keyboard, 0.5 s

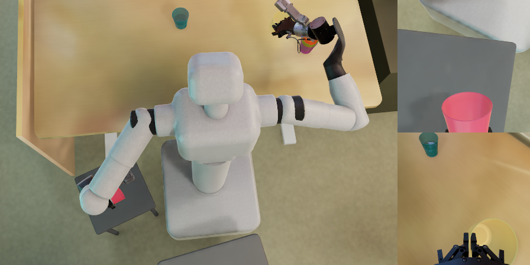R 304 1531 911, -49 71 50, 64 -9 76, 3. L -400 1960 292, 6 100 2, 56 -1 -83, 59. Camera 1760, 0 96 29, 100 0 0

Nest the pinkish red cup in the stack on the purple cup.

R> d123 f5 w3 k5 e10 l7 x3 L> x29
